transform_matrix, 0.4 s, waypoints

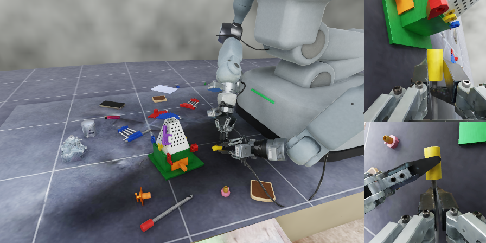R 254 94 74, 26 51 -82, 32 -85 -42, 6. L 287 107 79, 63 -71 -31, -8 -46 88, 18. Camera 642 747 584, -28 -83 -48, -95 31 0
right matrix: 0.911 0.319 0.260 0.254 0.153 -0.849 0.506 0.094 0.382 -0.421 -0.822 0.074; gripper: 0.006
left matrix: 0.771 -0.078 0.632 0.287 0.534 -0.460 -0.709 0.107 0.346 0.885 -0.313 0.079; gripper: 0.018

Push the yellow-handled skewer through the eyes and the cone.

right matrix: 0.912 0.319 0.260 0.254 0.153 -0.850 0.505 0.093 0.382 -0.421 -0.823 0.074; gripper: 0.021
left matrix: 0.771 -0.078 0.632 0.288 0.534 -0.460 -0.709 0.107 0.346 0.885 -0.313 0.079; gripper: 0.000
